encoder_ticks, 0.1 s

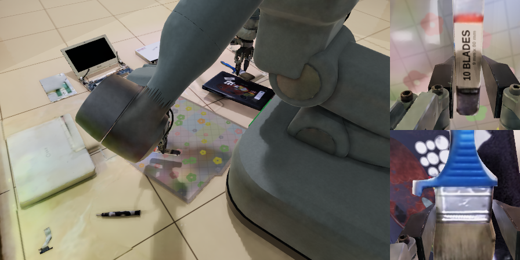R joints -16 20 -68 104 126 -24 38, 267 -307 121, -1 10 -99, -19 -98 -10, 50. L joints 42 -41 37 -97 -125 14 -63, 283 219 65, -1 -1 -100, 42 -91 0, 22. Camera -158 628 775, 41 -56 -72, -81 -59 0
1872,2279,1280,3232,3487,1778,2483,50,2521,1582,2465,945,626,2205,1328,22

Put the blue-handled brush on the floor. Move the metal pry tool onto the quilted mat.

1904,2282,1290,3129,3454,1691,2435,8,2507,1643,2467,967,649,2303,1400,0
